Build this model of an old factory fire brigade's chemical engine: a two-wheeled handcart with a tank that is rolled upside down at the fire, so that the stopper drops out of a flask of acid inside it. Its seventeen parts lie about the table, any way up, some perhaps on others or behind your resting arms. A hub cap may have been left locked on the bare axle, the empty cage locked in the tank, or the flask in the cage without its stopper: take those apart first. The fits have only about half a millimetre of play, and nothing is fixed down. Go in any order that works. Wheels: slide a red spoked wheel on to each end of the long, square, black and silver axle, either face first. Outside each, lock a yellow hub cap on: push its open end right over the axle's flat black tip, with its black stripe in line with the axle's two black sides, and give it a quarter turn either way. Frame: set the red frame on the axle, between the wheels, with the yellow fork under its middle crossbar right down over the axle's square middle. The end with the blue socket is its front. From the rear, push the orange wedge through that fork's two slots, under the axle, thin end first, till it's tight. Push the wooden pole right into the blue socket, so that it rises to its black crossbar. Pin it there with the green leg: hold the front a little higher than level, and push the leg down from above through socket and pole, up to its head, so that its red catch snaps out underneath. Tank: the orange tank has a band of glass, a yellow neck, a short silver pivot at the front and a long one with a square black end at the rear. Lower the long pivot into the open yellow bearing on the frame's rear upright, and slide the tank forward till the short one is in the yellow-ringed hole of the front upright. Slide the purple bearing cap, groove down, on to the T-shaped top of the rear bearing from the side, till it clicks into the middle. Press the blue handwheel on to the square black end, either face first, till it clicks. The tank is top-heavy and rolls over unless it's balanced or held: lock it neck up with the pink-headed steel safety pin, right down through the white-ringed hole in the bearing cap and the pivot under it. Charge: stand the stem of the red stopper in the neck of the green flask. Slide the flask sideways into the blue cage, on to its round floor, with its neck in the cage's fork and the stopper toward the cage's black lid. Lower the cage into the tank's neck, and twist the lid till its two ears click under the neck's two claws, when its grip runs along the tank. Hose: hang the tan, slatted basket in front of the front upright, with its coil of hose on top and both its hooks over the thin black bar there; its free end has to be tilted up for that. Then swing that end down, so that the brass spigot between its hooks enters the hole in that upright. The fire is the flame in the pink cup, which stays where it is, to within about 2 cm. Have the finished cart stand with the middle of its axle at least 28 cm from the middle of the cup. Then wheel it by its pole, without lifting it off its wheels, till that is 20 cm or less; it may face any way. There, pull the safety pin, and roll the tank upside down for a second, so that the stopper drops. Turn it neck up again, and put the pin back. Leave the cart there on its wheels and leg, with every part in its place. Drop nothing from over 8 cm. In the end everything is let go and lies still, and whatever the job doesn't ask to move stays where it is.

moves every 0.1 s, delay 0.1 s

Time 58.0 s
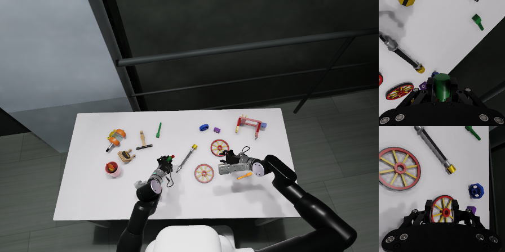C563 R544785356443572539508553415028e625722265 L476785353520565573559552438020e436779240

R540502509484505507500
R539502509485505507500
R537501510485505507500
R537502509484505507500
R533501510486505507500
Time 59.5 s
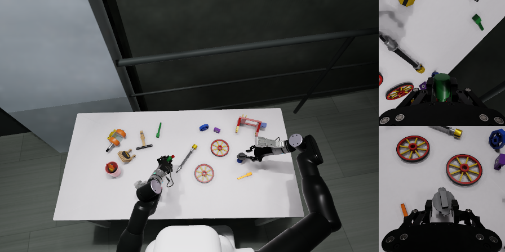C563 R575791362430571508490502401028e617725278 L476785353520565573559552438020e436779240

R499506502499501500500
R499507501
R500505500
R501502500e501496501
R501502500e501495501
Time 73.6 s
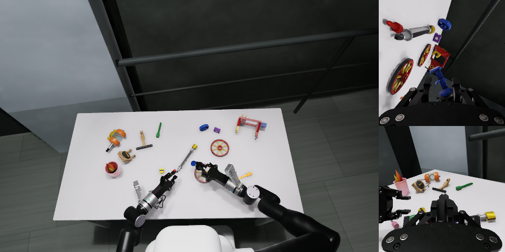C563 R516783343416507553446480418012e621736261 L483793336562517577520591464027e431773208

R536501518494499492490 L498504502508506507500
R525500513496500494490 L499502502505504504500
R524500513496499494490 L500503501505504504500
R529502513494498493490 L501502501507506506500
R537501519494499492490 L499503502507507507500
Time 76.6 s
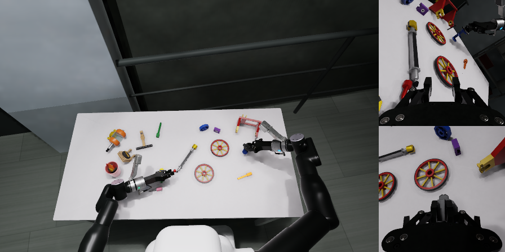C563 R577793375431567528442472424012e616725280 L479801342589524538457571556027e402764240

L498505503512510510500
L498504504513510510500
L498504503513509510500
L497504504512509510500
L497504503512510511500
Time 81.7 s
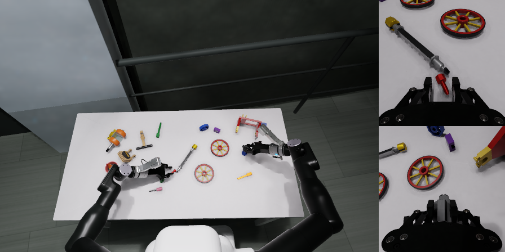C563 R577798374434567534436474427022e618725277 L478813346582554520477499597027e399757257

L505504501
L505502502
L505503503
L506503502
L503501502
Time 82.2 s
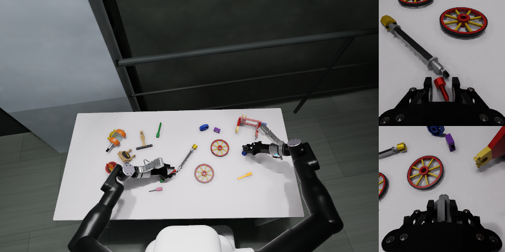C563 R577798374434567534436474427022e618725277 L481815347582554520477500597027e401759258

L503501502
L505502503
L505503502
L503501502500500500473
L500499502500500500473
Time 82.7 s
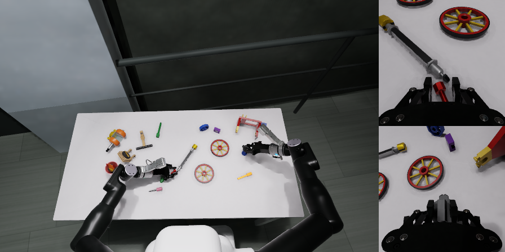C563 R577798374434567534436474427022e618725277 L483817347582554519477500597016e402759259

L500499501500500500485
L499499501500500500485
L499499501500500500485
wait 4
R504496498 L500494499
R508492496 L500489499
R513486494 L502480498500501500490
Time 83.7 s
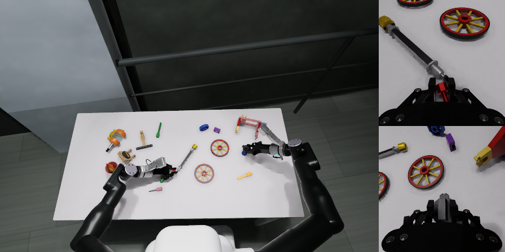C563 R578797373434567534436474428022e619724276 L483815347582555519477500597016e402759260

R514481493 L503474498501502500490
R512483497 L511478491501507499490
R508488500 L518486483500512499490
R503494501 L524494478500515499490
R501497502 L523498480501514500490
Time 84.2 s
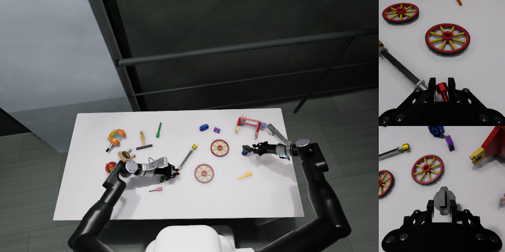C563 R583791371434567534436474428022e622721273 L490806341584554506492500600016e401757262

R500499501 L518500484501512500490
L514503487501509500490
L511506491500507501490
L509507491500506501490e502496510
L508504494500504500490e500494509
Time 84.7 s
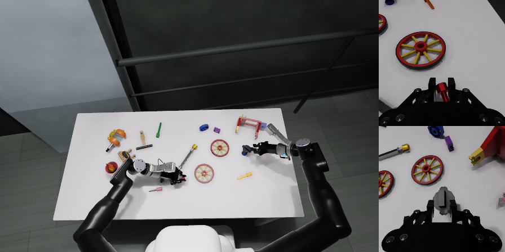C563 R583791371434567534436474428022e622721273 L497808334584554493508500600016e404758266

L504504496500503500490
L502505498
L502506498
L502508498500501500490
L502509498e500496505
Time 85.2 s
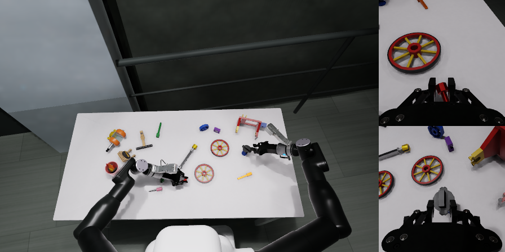C563 R583791371434567534436474428022e622721273 L498810333584554491511499599016e404756268

L502506498e499495505
L499503500
hold
hold
hold
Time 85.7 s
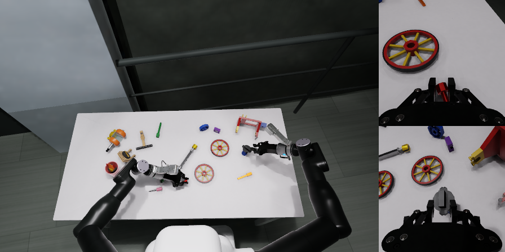C563 R583791371434567534436474428022e622721273 L499812332584554490512500599016e404755269

hold
L500503501500500502490
L500506501501501503490
L501507501501501504490
L501507500501500504490
L501505500
L501505499
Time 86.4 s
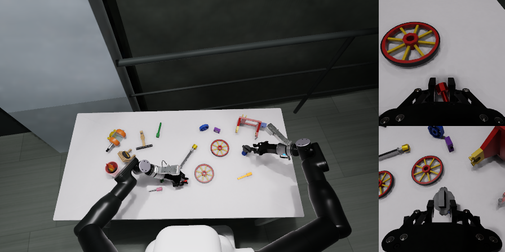C563 R583791371434567534436474428022e622721273 L498815333580559491512499599016e405755270

L501507500e500496505
L501506499e499495505
L499502500
hold
hold
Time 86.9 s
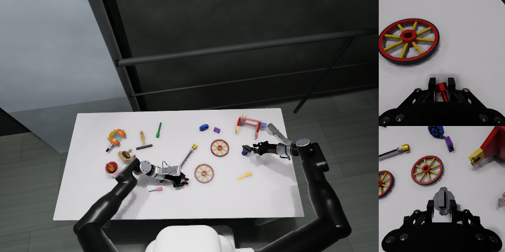C563 R583791371434567534436474428022e622721273 L499817333580559491512499599016e405754271

hold
hold
L500501500499500500514
L500501499499500500512
L501500499500500500509
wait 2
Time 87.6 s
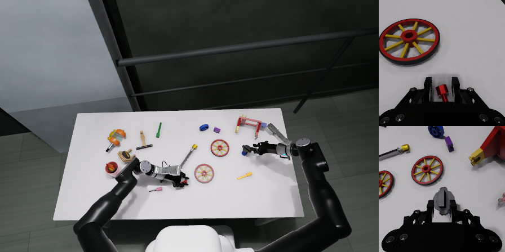C563 R583791371434567534436474428022e622721273 L499817333580559490512499599026e404754271

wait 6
R491502498500498499506 L495496501
R483504495501496498506 L491493501
R472506491501493498500 L486489503501501500500
R467510488501492498500 L484486504
R467511488501492498500 L484485505502501500500
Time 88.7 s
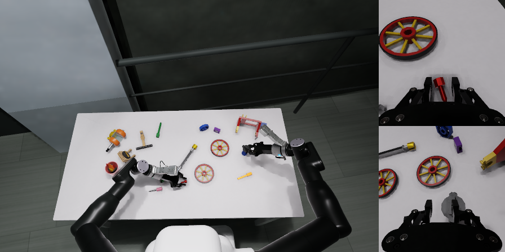C563 R574792369434568531441478422028e621721273 L493814333580559490513500599026e402752271

R466511486502492498500 L488489504505504501507
R466510486502492498500 L492491503508507501507
R465511484502492498500 L493493502508508502505e494487507
R465511485502492499500 L493495501508508503500e494486508
R465511483502492500500 L494495503509509503500
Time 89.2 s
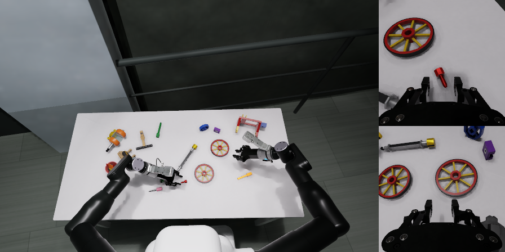C563 R557797363432569525452484414028e621723274 L489811333577563488523489597033e399748271

R466510483502493500500 L495496502509509503500
R466510482502493500500 L495496501509510503500
R465510482503492500500 L495496501509510503500
R465509481503492501500 L494496502509509503500
R466509480503493501500e496513499 L494496501508510503500e497487507
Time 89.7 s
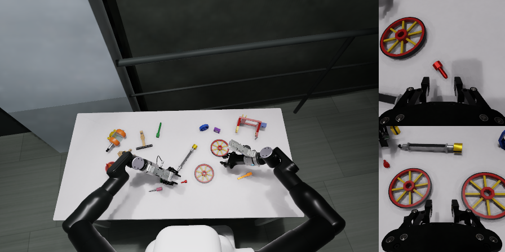C563 R541801355429568520463489408028e619726275 L486810334571570487540476589033e398744274

R467509480503493501500e496513498 L494497501508510503500e497486509
R465508480502493502500 L494496503509510503500
R466507480503494503500 L494497502508510504500
R466507479503494503500 L494496501508510504500
R468508477502494503500 L495496501508510503500
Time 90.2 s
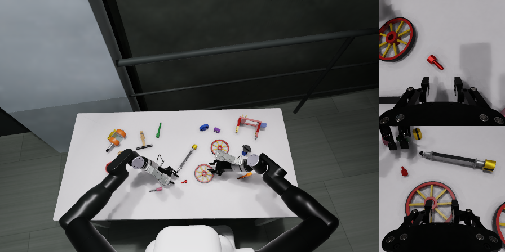C563 R525804347425564517474495404028e617731275 L483809334563576485557468576033e397740276

R467506477503494503500 L495496501508510503500e498487507
R467506477503494503500 L494497501507510504500e498485508
R467506476503493504500 L493496502508511505500
R469509478503494504500 L494496502508512505500
R469513480502495503500 L494495501509513505500
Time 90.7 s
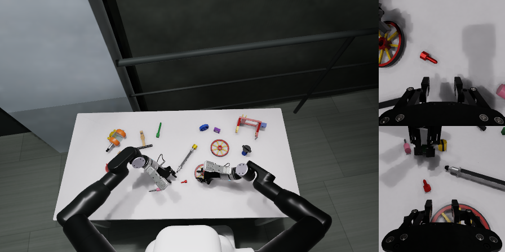C563 R509806337420559513484501401028e614736276 L479809334554583484572464559033e396735279

R476511484501497502500 L496496501507510503500
R485511491 L495496501507511504500
R490513495500499501500 L492497501508514507500e500484508
R494510497 L493495501509515507500e500481510
R498505498 L492494503510516507500
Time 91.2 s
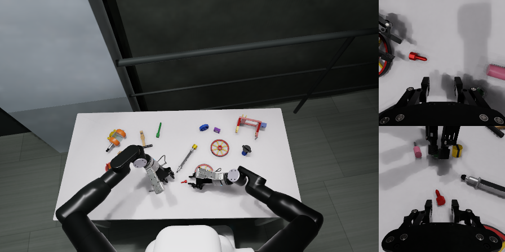C563 R501811333418556511488502401028e611741277 L476808334542590486587465536033e396731281

R501502499 L491495502509516508500
R500502498 L492495502509516508500
R500502498 L493495502509516508500
R501502498 L493495501508516509500e503483509
L493495501507516510500e504480511
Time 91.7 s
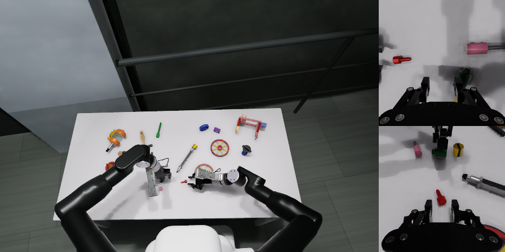C563 R502812333418557511488501401028e610741277 L471807334524597490597476505033e397726284

L491494503508516510500
L491494503507515510500
L492495501506515511500
L494500502506513509500e507482510
L496505501504510507500e506482509
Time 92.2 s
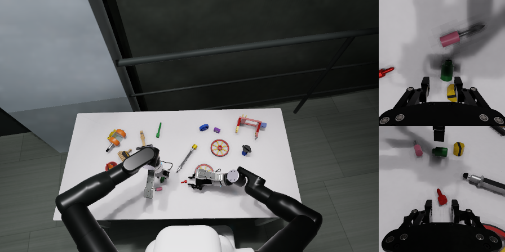C563 R502812333418557511487501401028e610741277 L467806335505600498597494478033e400720288

L494505501503506506500
L498505501501503502500
L500506500
L500507500500501501500e504493504
L500507499e504492505
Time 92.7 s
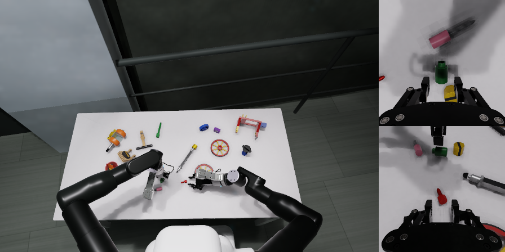C563 R502812333418557511487501401028e610741277 L466809334501600499596499472033e401717290

L498503502
L499501502
hold
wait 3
L501504502501503500500
L501508502501505500500
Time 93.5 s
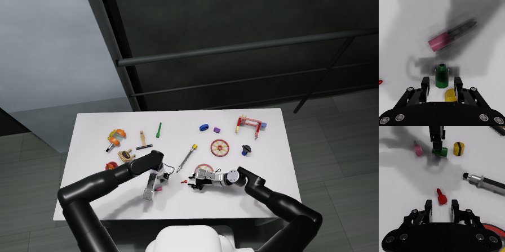C563 R502812333418557511487501401028e610741277 L465810336500600501596501471033e402716291

L501511498499503500500
L501510498
L500509499
L500508498
L500508498
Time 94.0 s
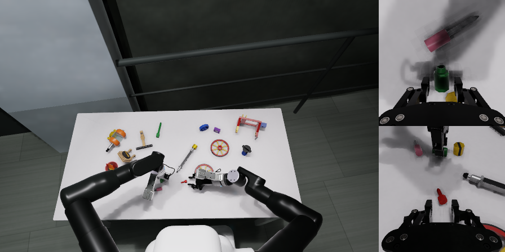C563 R502812333418557511487501401028e610741277 L465815336500600500595501468033e403718292

L500509498
L500508499
L500505498500500500474
L500502499500500500474e501496501
L500501498500500500483e501496501
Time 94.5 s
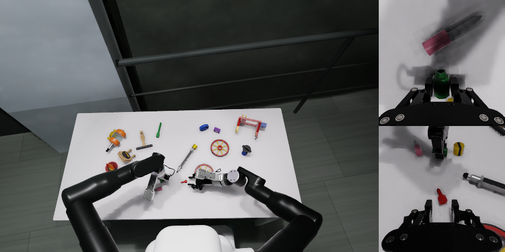C563 R502812333418557511487501401028e610741277 L465817336500600501595500468019e404720292

L500500498500500500488
L500500499499500500488
L499501499499500500488
hold
hold
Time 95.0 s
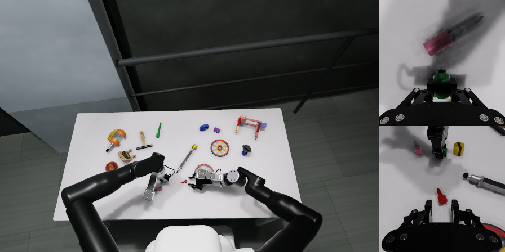C563 R502812333418557511487501401028e610741277 L466817335500600500595500468019e404718292

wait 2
R500495500 L500494500
R500491500 L500487500
R500487502500496501500 L500477502501499500490
R501485505500493501500 L501471503501498499490
R503490509501489501500 L505474507501492496490
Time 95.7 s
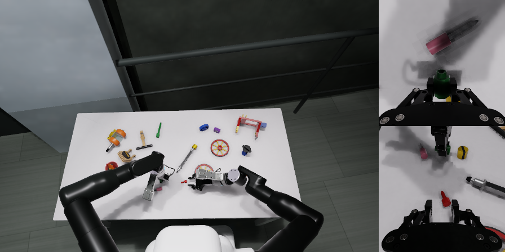C563 R502808332418556506493500400028e610740279 L466811335500600499595500470019e403716292

R502495509501485501500 L507480510501487495490
R502499510500484500500 L507485510500484494490
R502499511500484499500 L508487511500482493490
R499504510501487498500 L508488512499481493490
R495509508501490498500 L508489511499482493490
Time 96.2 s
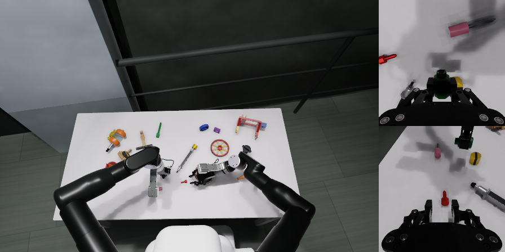C563 R503808334419556483521500402028e603740287 L470803339511599500599489499019e401713290

R493511503500494499500 L508489511498482493490
R493510502 L508489510497482493490e499493500
R496506501 L508490510497482494490e500493501
R498502500 L507489511497483494490
L508489510496483493490
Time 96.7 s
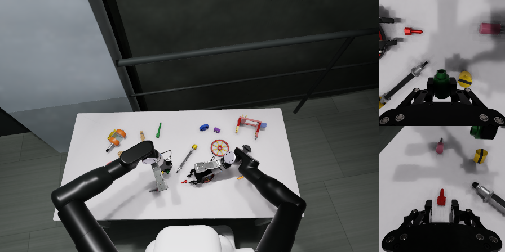C563 R501812335421557479526500403028e597741291 L474799344523597500592478531019e400712290

L508489511496482493490
L508490510495482493490
L509490509495483493490
L508490510494483493490
L508490510494483493490
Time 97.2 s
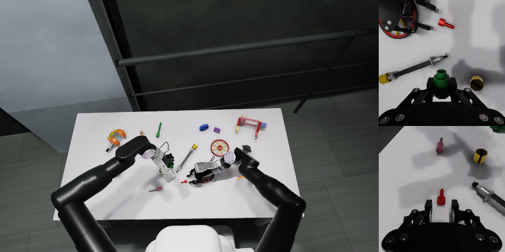C563 R501812335421557479526500403028e597741291 L479793349536593501574471561019e400713290

L508490510494483494490
L510490509493484493490e503497502
L510490509492484493490e503498503
L507490511493484494490
L509489511492484493490
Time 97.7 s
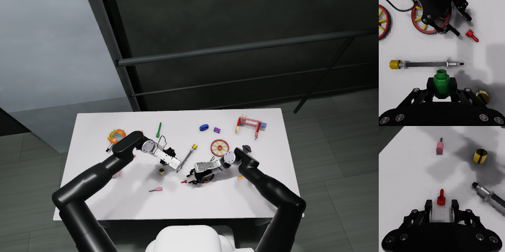C563 R501812335421557479526500403028e597741291 L482789354546589502548473583019e401713290

L510489510491484492490
L510489510491485493490
L509490510491485493490
L510490509491485493490
L509490510490485493490
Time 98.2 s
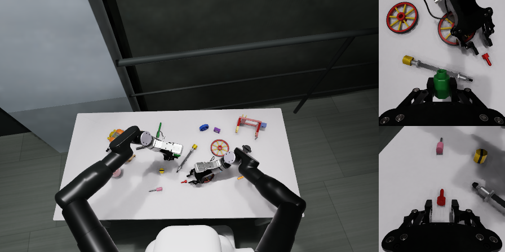C563 R501812335421557479526500403028e597741291 L487784358557582502519484597019e402715291

L510489510490486493490
L509490509491487494490
L507493506494491495490
L505495505495493496490
L505495505494493496490
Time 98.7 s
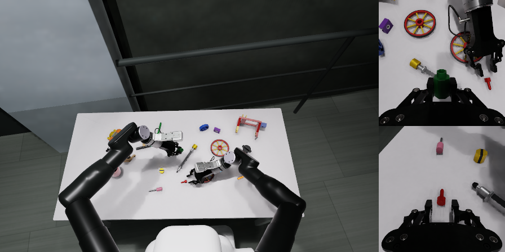C563 R501812335421557479526500403028e597741291 L490780362564576503499498600019e404717293

L506494505494493496490
L505494505495494497490
L505495505495494497490
L505494504495494496490
L503496502497497498490
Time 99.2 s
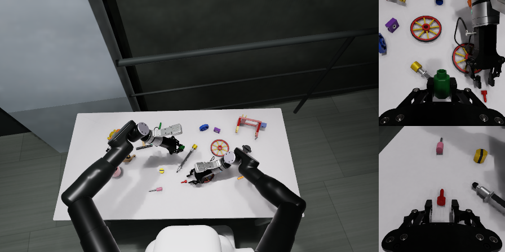C563 R501812335421557479526500403028e597741291 L492778364569573503487508599019e405719293

L501498501
L501499500
L501499501
hold
hold
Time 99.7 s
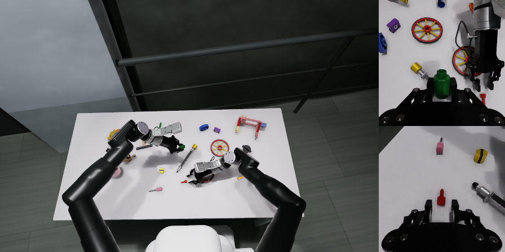C563 R501812335421557479526500403028e597741291 L492778365569572503487509599019e406719294

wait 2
R497503499500499500500
R493505499
R491506498
R492506498
R494506498
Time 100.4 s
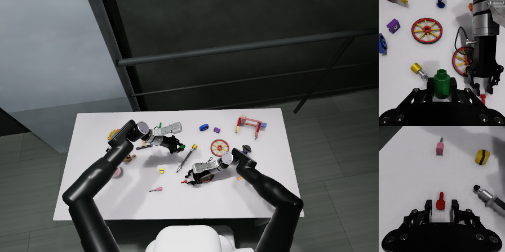C563 R498814334421557478527500404028e595743291 L492778365569572503487509599019e406719294

R495505498
R495504498
R494504498
R495504499
R498503499500499500472
